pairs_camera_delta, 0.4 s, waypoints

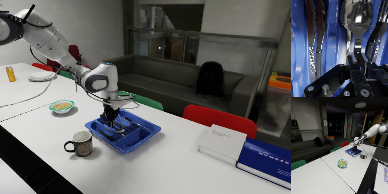R -190 154 1017, -3 92 38, -59 29 -75, 12. Camera 624, 2 -91 -41

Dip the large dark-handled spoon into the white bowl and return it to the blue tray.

position x=+11 y=+19 z=+18 rotation rx=+1.1 ry=+0.7 rz=-0.9 grip=-12
